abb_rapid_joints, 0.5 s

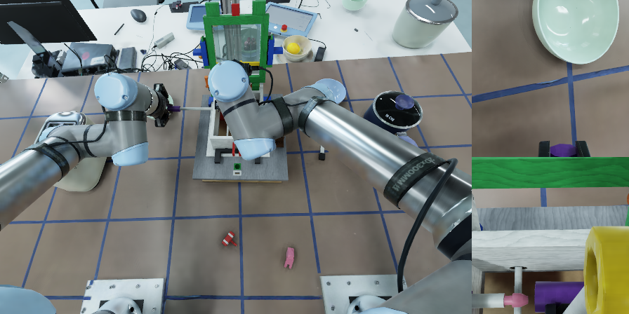R joints 114 -68 93 -140 -103 25, 622 -11 203, 44 -3 -90, -6 -100 1, 18. L joints -91 -104 -110 -25 90 -87, 649 229 191, 50 -2 -86, 86 -5 50, 19. Camera 182 -28 795, 41 4 -91, -2 -100 -6
T_ROB_R: MoveAbsJ [114.3,-67.8,92.7,-139.5,-103.1,24.9], vmax, fine, tool0;
T_ROB_R: g_MoveTo 17.6;
T_ROB_L: MoveAbsJ [-90.8,-104.3,-109.6,-25.1,89.6,-86.7], vmax, fine, tool0;
T_ROB_L: g_MoveTo 19.5;

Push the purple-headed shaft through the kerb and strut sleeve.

T_ROB_R: g_MoveTo 0.0;
T_ROB_L: MoveAbsJ [-91.5,-104.4,-109.5,-25.1,89.9,-87.3], vmax, fine, tool0;
T_ROB_L: g_MoveTo 0.0;
